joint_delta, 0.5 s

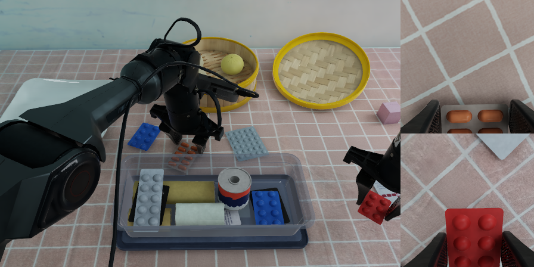R joints 9 97 -60 2 56 49, 299 -248 62, 0 0 -100, -64 -77 0, 37. L joints -28 139 -123 -1 65 1, 474 49 19, 16 -9 -98, -47 -88 0, 47. Camera 19 40 526, 69 -2 -73, -2 -100 0

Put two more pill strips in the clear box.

R500500500500500500463 L500442521498497501455
